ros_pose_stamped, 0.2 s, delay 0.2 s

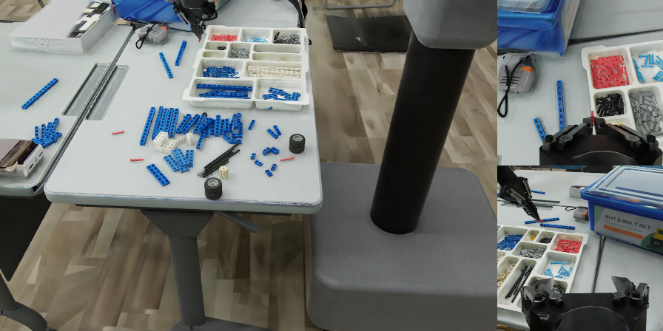R 290 -334 122, 78 19 -60, 23 -97 -1, 88. L 519 -150 67, 1 -47 -88, -99 10 -6, 3. Camera 326 934 568, 5 -77 -64, -100 -7 0
right_pose: {position: {x: 0.2899, y: -0.3343, z: 0.1218}, orientation: {x: -0.888, y: -0.103, z: -0.444, w: 0.058}}
right_gripper: {position: 0.0878}
left_pose: {position: {x: 0.5190, y: -0.1496, z: 0.0668}, orientation: {x: 0.645, y: -0.725, z: 0.183, w: 0.157}}
left_gripper: {position: 0.0031}

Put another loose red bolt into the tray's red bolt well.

left_pose: {position: {x: 0.4911, y: -0.2040, z: 0.0547}, orientation: {x: 0.708, y: -0.650, z: 0.212, w: 0.174}}
left_gripper: {position: 0.0000}
